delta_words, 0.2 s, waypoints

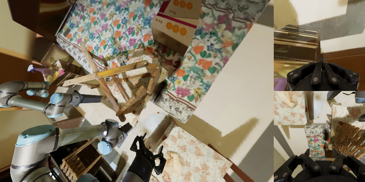R -44 454 -191, 25 88 40, -82 -3 58, 87. L -1759 990 227, -38 83 41, -74 0 -67, 0. Camera 1458, -27 96 10, 96 27 0

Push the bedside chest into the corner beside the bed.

R open 1 L left 9 up 2 away 10 cw 2
